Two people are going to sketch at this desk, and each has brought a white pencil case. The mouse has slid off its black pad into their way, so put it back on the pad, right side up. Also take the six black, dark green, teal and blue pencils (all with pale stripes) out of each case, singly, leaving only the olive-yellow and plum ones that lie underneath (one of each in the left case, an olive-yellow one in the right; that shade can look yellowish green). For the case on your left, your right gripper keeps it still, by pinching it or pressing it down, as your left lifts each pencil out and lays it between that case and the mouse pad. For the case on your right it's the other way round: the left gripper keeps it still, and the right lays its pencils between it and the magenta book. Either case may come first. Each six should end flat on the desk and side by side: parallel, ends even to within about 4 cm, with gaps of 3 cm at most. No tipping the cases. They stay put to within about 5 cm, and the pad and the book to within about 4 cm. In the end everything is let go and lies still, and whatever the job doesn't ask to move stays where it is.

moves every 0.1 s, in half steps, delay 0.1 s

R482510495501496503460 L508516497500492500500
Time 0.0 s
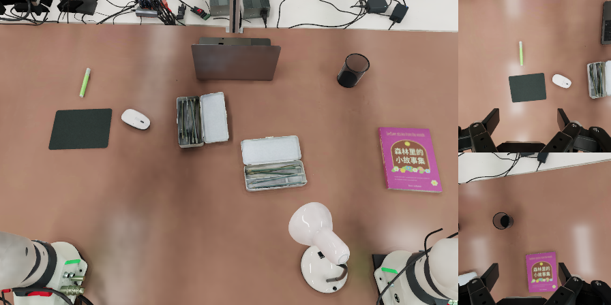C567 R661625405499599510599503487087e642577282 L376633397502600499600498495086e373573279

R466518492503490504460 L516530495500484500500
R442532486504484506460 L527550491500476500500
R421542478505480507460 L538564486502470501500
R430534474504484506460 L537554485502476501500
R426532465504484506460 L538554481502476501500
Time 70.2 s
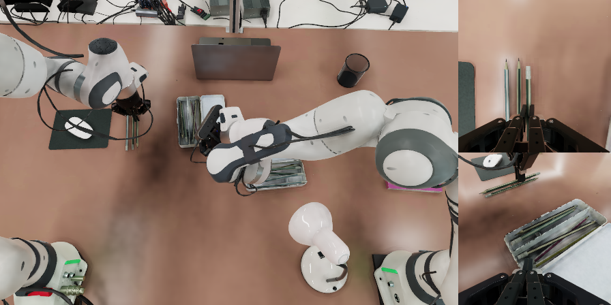C567 R477733361440574531545499589001e587618307 L420732382497600499599503514006e387586304

R510508489 L508532524503506495494
R510508489 L508532524503504495494
R510508489 L508530524503504495494
R510508489 L508526524503504495494
R510508489 L508522524503504495494
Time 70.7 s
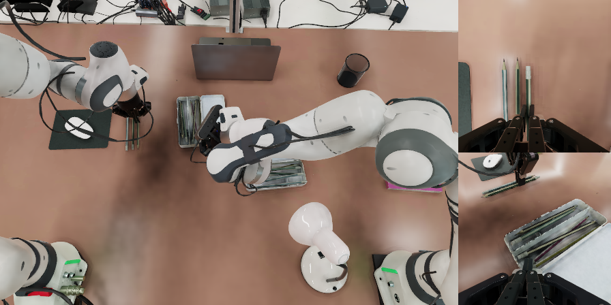C567 R477733361440574531545499589001e587618307 L419735382498600499599503513006e387588306

R510508489 L508518524503504495494
R510508489 L508518524503504495494
R510508489 L508516524503504495494
R510508489 L508516520
R510508489 L505514516
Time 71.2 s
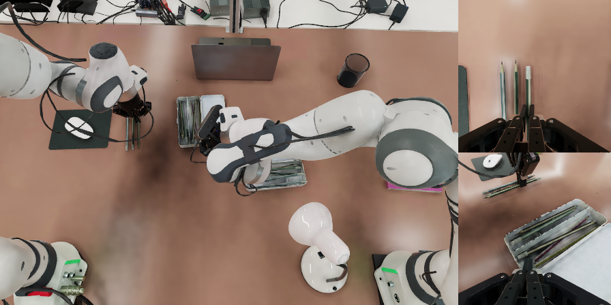C567 R477733361440574531545499589001e587618307 L420736383499600500599501512006e388589307

R510508489 L505508512
R510508489 L505502507
R510508489 L503498504
R510508489 L500496500
R510508489 L500494496
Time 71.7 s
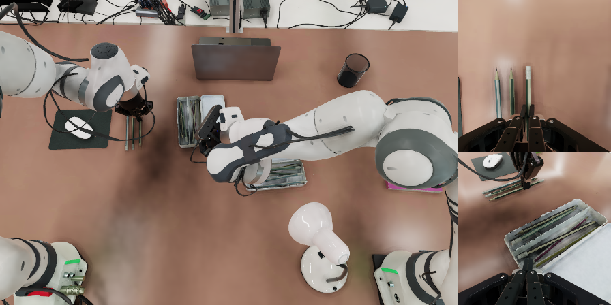C567 R477733361440574531545499589001e587618307 L420738386500600500599500512006e388590309

R510508489 L498496495
R510508489 L498496495
R510508489 L498496495
R510508489 L498496495
R510508489 L498496495
R510508489 L498496495
R510508489 L498496495
R510508489 L498496495
R510508489 L498496495
R510508489 L498496495
R510508489 L498496495
R510508489 L498496495
R510508489 L500496496
R510508489 L500496496
R510508489 L499496497
R510508489
R510508489
R510508489
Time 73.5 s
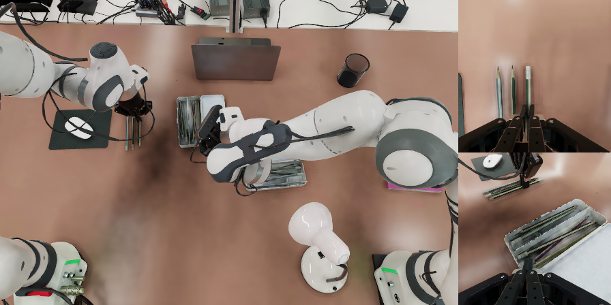C567 R477733361440574531545499589001e587618307 L420738385500600500599500512006e388590309

R510508489
R510508489
R510508489 L502484501500500500514
R510508489 L504464502500500500508
R510508489 L515432501500502500508
R510508489 L526404502
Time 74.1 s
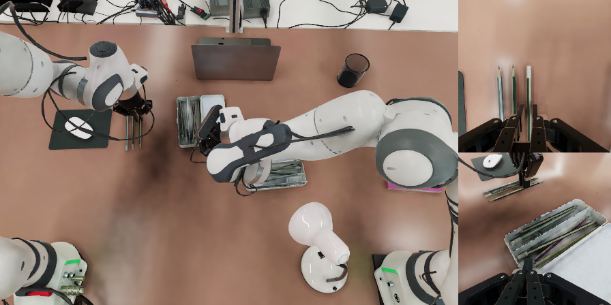C567 R477733361440574531545499589001e587618307 L420736385500600500599500512014e388589307

R510508489 L558396505500508500500
R510508489 L585402505500510500500
R510508489 L603434509502512501500
R510508489 L610468513502512501500
R510508489 L605494515502508501500
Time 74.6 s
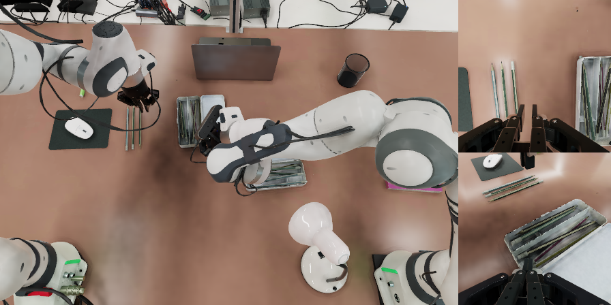C567 R477733361440574531545499589001e587618307 L432718384500600500600500505014e388583299

R510508489 L602512520499504502500
R510508489 L600522523499502502500
R510508489 L597530529501502503500
R510508489 L574532531
R510508489 L563538531501500503500
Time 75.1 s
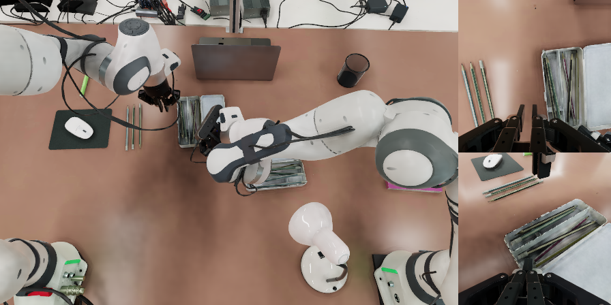C567 R477733361440574531545499589001e587618307 L449716382502600500600498499014e393585300

R510508489 L551538532
R510508489 L546538532502498505500
R510508489 L543536530502498505500
R510508489 L538536528504498506500
R510508489 L529536526504498506500
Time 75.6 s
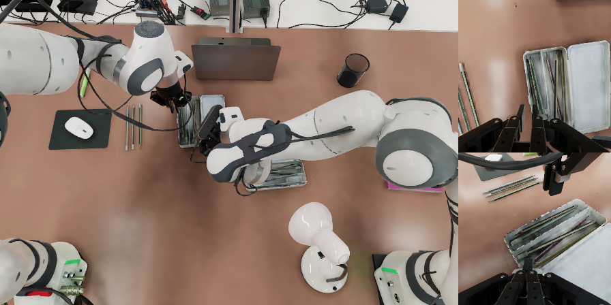C567 R477733361440574531545499589001e587618307 L456719383502600499600498497014e396588303

R510508489 L522538527504496506500
R510508489 L520538528504496506500
R510508489 L517538529504496504500
R510508489 L515540528504496504500
R510508489 L512536529504496504500
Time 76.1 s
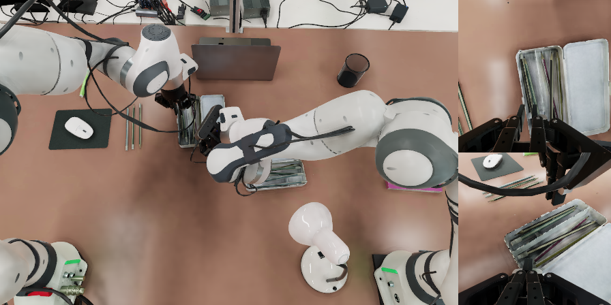C567 R477733361440574531545499589001e587618307 L459722383502600498600498496014e398590305

R510508489 L512532529506496505500
R510508489 L514526530507496504500
R510508489 L512524529507496504500
R510508489 L512522529507496504500
R510508489 L512522529507496504500
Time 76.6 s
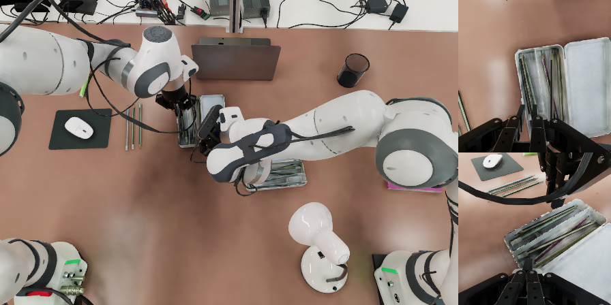C567 R477733361440574531545499589001e587618307 L459723383502600498600498496014e399591306

R510508489 L512520524505496503500
R510508489 L509518518
R510508489 L503510513
R510508489 L498502508
R510508489 L494496504
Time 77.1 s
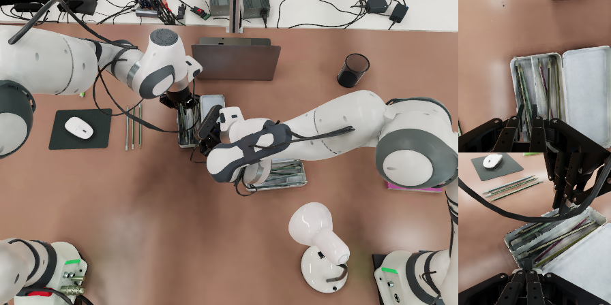C567 R477733361440574531545499589001e587618307 L462727386500600500600500498014e401594309

R510508489 L496492500
R510508489 L496492496
R510508489 L496494494
R510508489 L496494494
R510508489 L496494494
R510508489 L496494494
R510508489 L494494495
R510508489 L494494495
R510508489 L494496495
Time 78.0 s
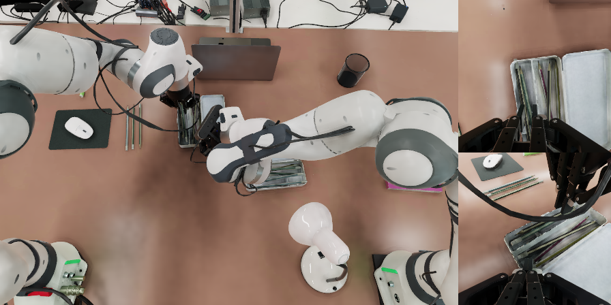C567 R477733361440574531545499589001e587618307 L462727387500600501600500498014e401595309

R510508489 L495496493
R510508489 L496498491
R510508489 L496500494
R510508489 L498500495
R510508489
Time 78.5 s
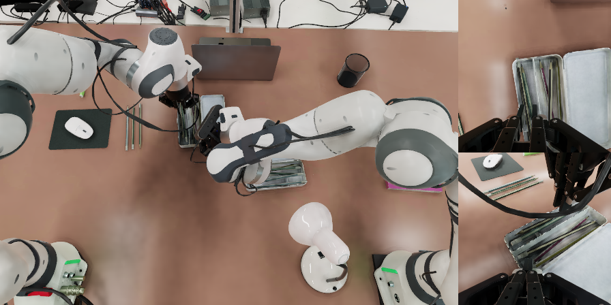C567 R477733361440574531545499589001e587618307 L461726387500600501600500498014e401594308

R510508489
R510508489
R510508489
R510508489 L519506503
R510508489 L534512504
R510508489 L550518507
R510508489 L561524513
R510508489 L558528518
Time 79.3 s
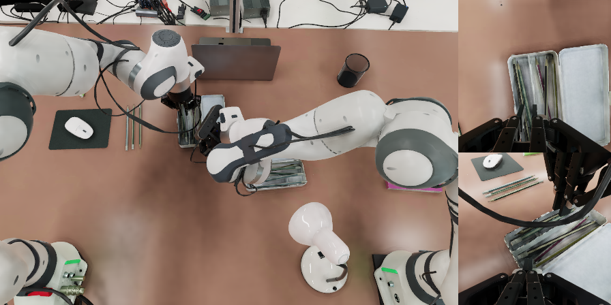C567 R477733361440574531545499589001e587618307 L464726385500600501600500498014e402594308

R510508489 L551532523
R510508489 L535542524
R510508489 L521548526
R510508489 L514542525
R510508489 L512540524
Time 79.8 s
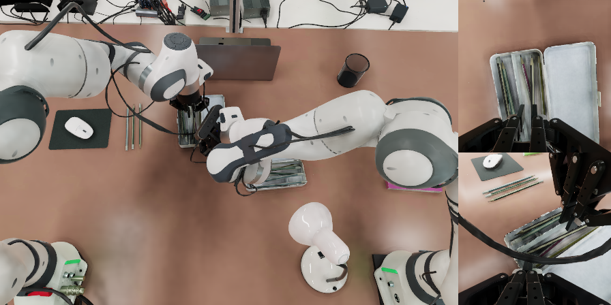C567 R477733361440574531545499589001e587618307 L470729385500600500600500497014e405597309

R510508489 L514538525
R510508489 L515534523
R510508489 L515534523
R510508489 L516536521
R510508489 L516536521
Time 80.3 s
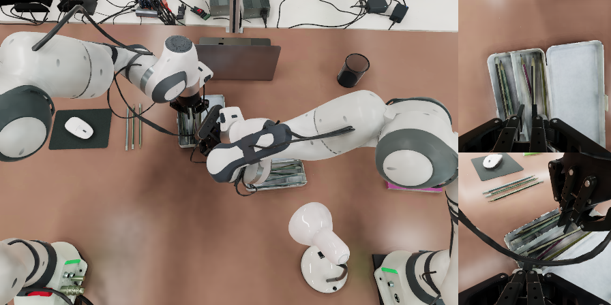C567 R477733361440574531545499589001e587618307 L469732385499600499600501498014e405599311

R510508489 L518536522
R510508489 L517532524
R510508489 L515530523
R510508489 L515528523
R510508489 L513526522
